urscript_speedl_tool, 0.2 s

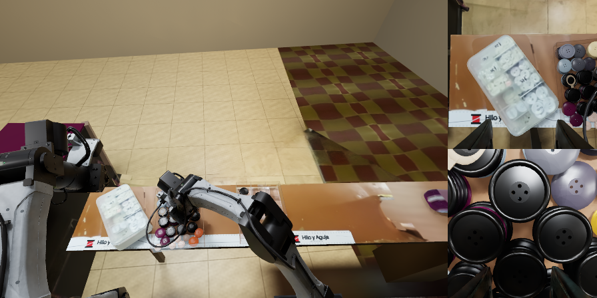R -137 776 342, -19 98 11, 51 0 86, 42. L -337 511 322, -2 89 46, 100 1 3, 43. Camera 815, 1 76 65, 100 -1 0

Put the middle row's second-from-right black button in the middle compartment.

speedl(in_tool([0.000, 0.000, 0.000, 0.00, 0.00, 0.00]), a=5) # right
rq_move(171) # right
speedl(in_tool([0.000, 0.000, 0.000, 0.00, 0.00, 0.00]), a=5) # left
rq_move(145) # left
